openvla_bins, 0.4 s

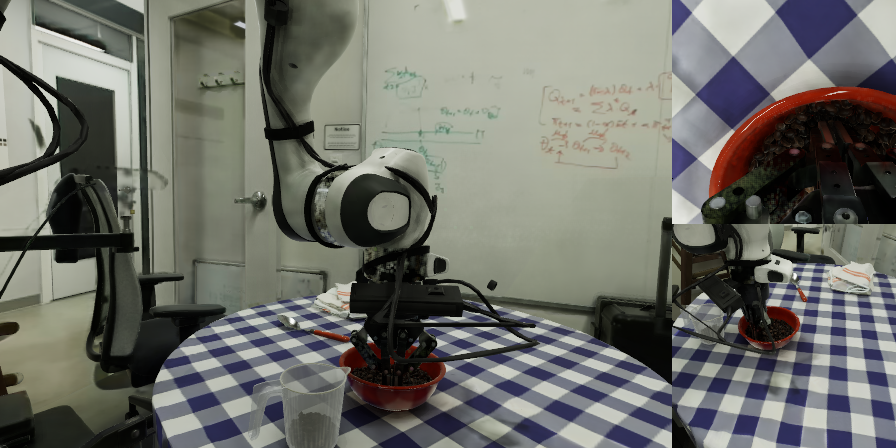R 82 243 577, -1 100 9, -99 -2 11, 5. Camera 323, 2 -100 -9

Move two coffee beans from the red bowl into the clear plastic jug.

113 71 112 128 128 128 0
